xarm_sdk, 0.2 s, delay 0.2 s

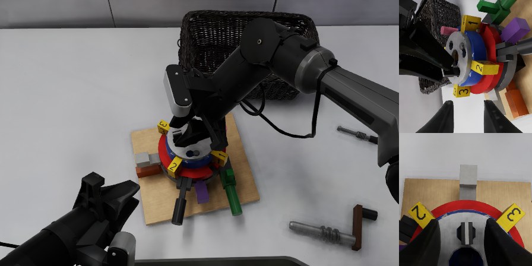R 304 34 150, -17 58 -80, 96 28 0, 33. L 181 102 182, 69 -55 -48, -49 15 -86, 20. Camera -9 9 698, 50 -1 -87, -1 -100 1
right.set_servo_cartesian([304.0, 33.7, 149.8, -179.9, -37.1, 106.0])
right.set_gripper_position(285)
left.set_servo_cartesian([181.0, 102.0, 181.8, -119.2, -9.6, -123.2])
left.set_gripper_position(169)

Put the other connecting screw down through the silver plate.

right.set_servo_cartesian([319.0, 8.1, 164.1, -180.9, -36.6, 104.1])
right.set_gripper_position(292)
left.set_gripper_position(175)
